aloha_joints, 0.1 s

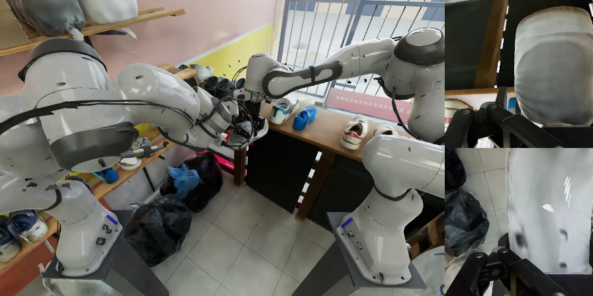R joints 149 -65 -100 -113 -61 110 -64, 439 -100 119, -14 8 -99, -68 -73 4, 74. L joints -118 43 62 -121 -110 156 72, 397 -64 146, 37 -52 -77, 76 64 -7, 89. Camera -331 -22 720, 74 5 -67, 3 -100 -4
[-2.059, 0.748, 1.077, -2.116, -1.918, 2.731, 1.263, 1.00, 2.603, -1.141, -1.744, -1.979, -1.059, 1.928, -1.110, 0.84]

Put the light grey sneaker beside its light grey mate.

[-2.019, 0.797, 1.049, -2.073, -1.964, 2.711, 1.281, 1.00, 2.603, -1.141, -1.744, -1.979, -1.059, 1.928, -1.110, 0.56]
